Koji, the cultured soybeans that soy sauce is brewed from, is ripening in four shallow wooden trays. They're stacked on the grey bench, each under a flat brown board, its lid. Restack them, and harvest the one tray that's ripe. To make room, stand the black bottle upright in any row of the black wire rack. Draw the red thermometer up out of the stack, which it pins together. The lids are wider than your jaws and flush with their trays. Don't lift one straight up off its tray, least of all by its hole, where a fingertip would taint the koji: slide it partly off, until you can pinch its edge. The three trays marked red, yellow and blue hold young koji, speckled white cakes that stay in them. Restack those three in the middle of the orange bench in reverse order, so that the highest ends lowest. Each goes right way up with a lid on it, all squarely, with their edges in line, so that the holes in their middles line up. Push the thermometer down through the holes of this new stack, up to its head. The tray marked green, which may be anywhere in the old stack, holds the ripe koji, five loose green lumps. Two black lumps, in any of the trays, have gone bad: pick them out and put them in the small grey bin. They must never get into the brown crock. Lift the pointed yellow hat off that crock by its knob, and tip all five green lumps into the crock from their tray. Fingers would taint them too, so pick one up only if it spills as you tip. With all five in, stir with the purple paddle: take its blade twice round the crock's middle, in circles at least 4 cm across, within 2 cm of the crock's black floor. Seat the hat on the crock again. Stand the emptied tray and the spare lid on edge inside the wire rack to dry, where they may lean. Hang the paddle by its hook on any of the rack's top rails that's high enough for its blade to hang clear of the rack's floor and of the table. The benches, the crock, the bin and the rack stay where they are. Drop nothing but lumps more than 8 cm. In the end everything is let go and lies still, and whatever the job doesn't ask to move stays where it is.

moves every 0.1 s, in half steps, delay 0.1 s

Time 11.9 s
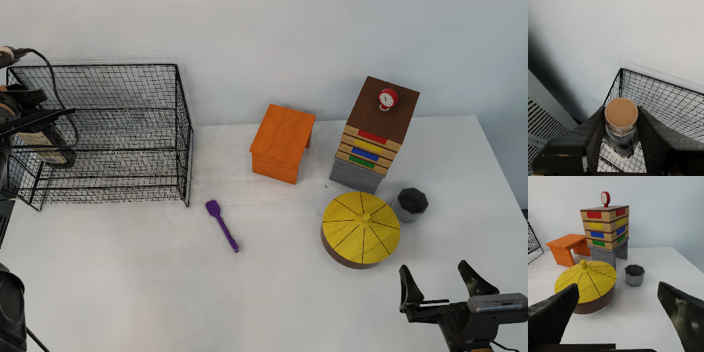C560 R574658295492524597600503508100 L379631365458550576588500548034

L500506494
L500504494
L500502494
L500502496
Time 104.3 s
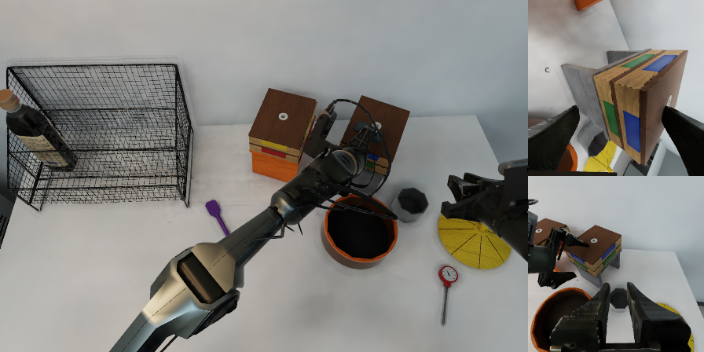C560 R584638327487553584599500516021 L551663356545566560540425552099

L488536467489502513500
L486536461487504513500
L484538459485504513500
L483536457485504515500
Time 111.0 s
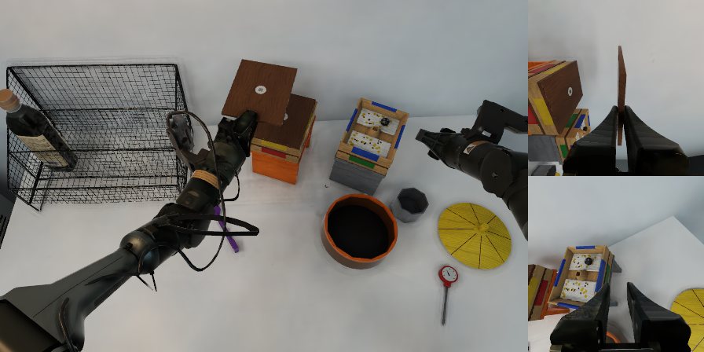C560 R582644352500570572592528472021 L491626352543498590499400498006

R467506580509524511500 L368502460496486502496
R468534558505518508500 L416502473496490502496
R472560536500512504500 L459500485
R483548519 L488496495
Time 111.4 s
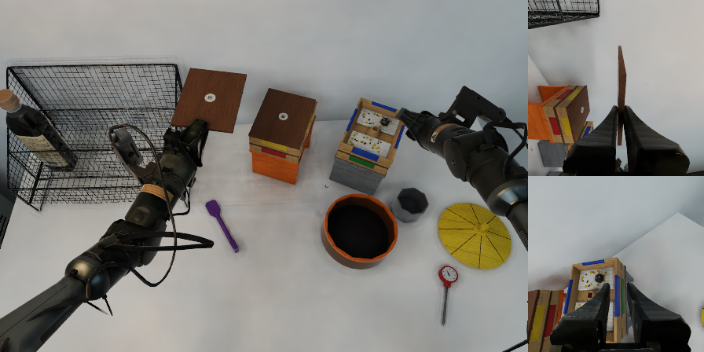C560 R576647362505568573585535461021 L472626347535500594500400500006

R493530510 L496496498
R500514506 L498496498
R502508504 L498496498
R502508504 L498498498
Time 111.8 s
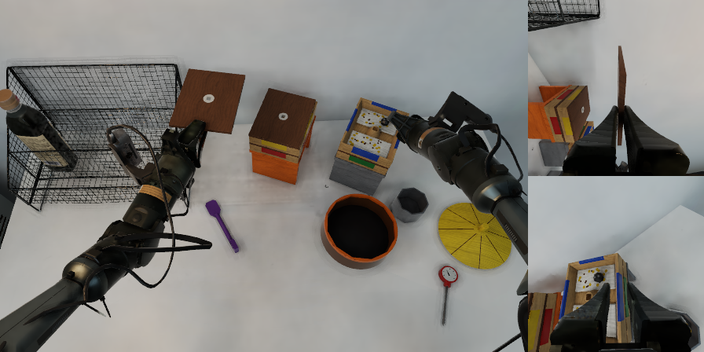C560 R574651363506569572584536459021 L472626346535500594500400500006

R502508504
R502508504
R502506502
hold
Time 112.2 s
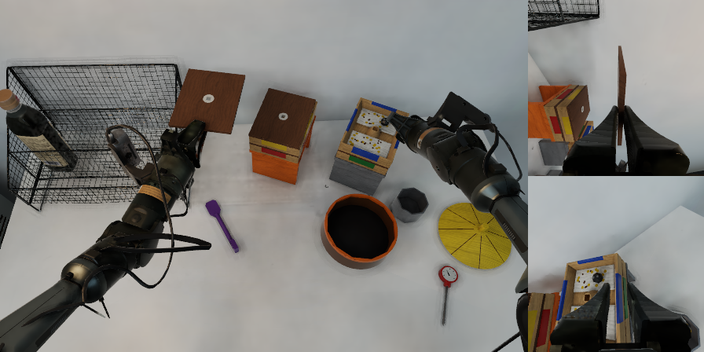C560 R575652364507569572585534459021 L472626346536500593500400500006

hold
hold
R502490508498498494500
R503482518495496490500
R500472532485490479506
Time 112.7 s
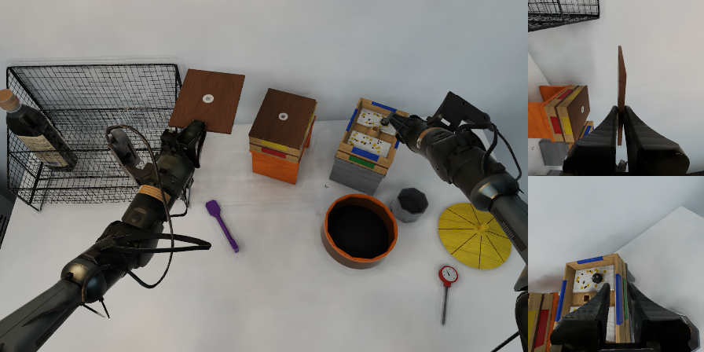C560 R575652365507569572586533460021 L472626346535500594500400500006

R496466540476482472506
R482468533466472470500
R470474524458464471500
R457486511457456477500
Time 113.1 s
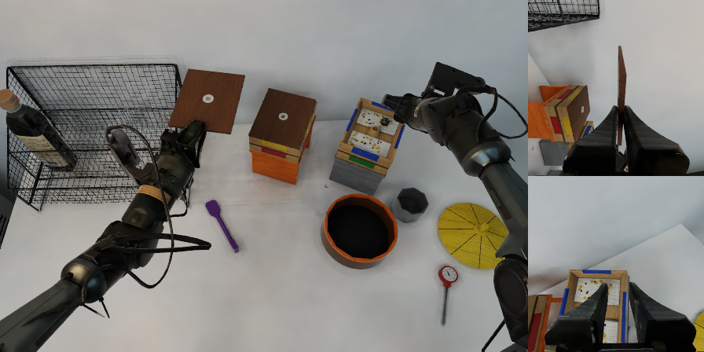C560 R574647372511576564594514468027 L472626346535500594500400500006

R448496503457450481500
R462522498471464490500
R480544497482480497500
R492536498492494502500
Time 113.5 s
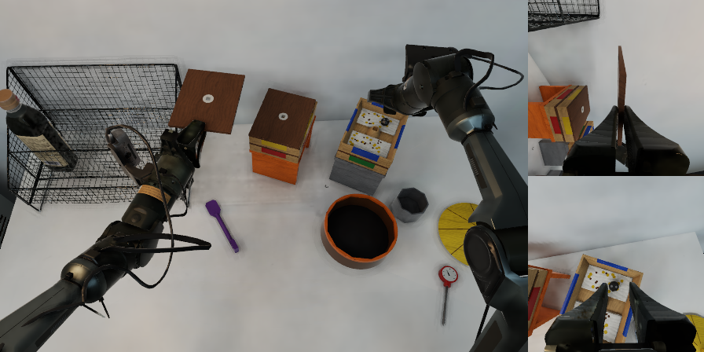C560 R568648374506587550599499490027 L472626346535500594500400500006

R494520500
R494504500
R494498500
R496498498
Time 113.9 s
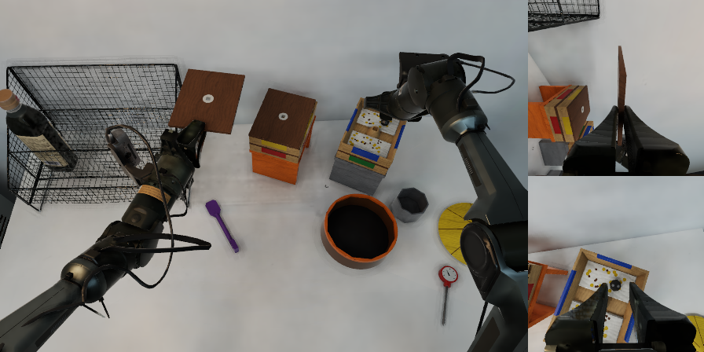C560 R567652374505588547600499491027 L472626346535500594500400500006

R496496500
R496498500
R496496498
hold
hold
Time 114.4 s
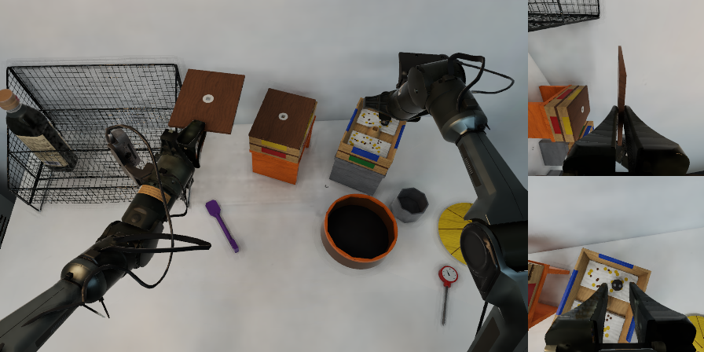C560 R567652374505588547600500491027 L472626346535500594500400500006

hold
R500514504
R500530508
R499544512
R499552514
R501540510
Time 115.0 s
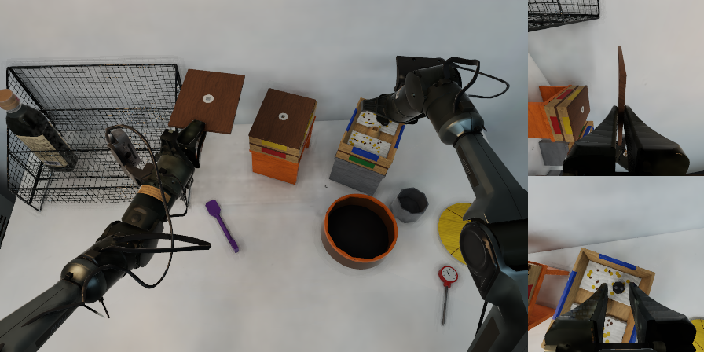C560 R566655375504588548600500492027 L472626346535500594500400500006

R502524506
R504510502
R504506502
R504506500
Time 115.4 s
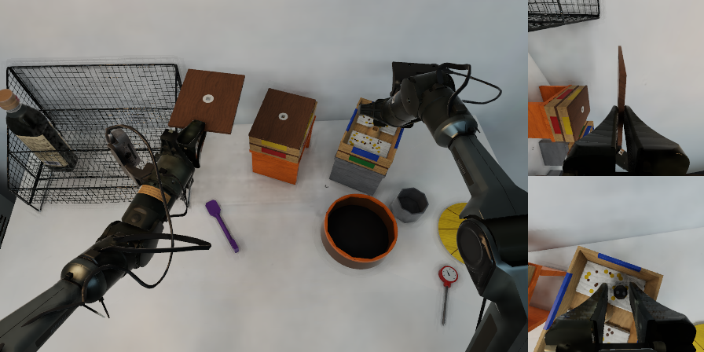C560 R566659376504588548600500492027 L472626346535500594500400500006

R504506500
R504506500
R502504500
hold
hold
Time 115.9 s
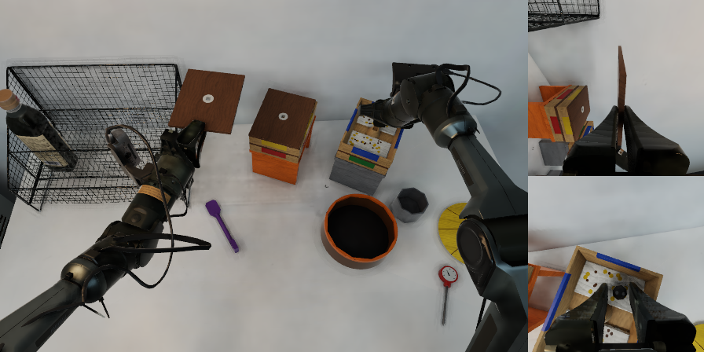C560 R566659376504588548600500492027 L472626346535500594500400500006

hold
hold
R500500500500500500481
R500500500500500500481
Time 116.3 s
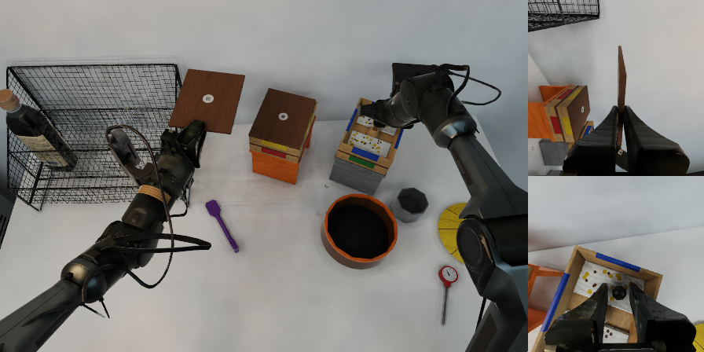C560 R566659376504588547600500491016 L472626346535500594500400500006

R500500500500500500492
R500500500500500500493
R500500500500500500493
R500500500500500500493
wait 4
R500464498504500500490
R498428494508500500490
R507402476508500500490
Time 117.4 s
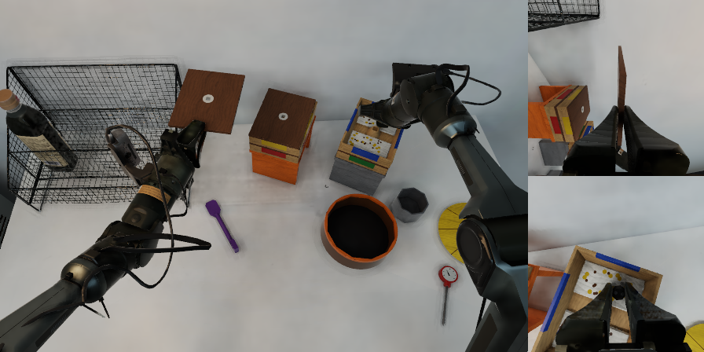C560 R566659376504588547600500491016 L472626346535500594500400500006

R516384461506500500490
R544430433502502500490
R570484410
R572538398496502500490
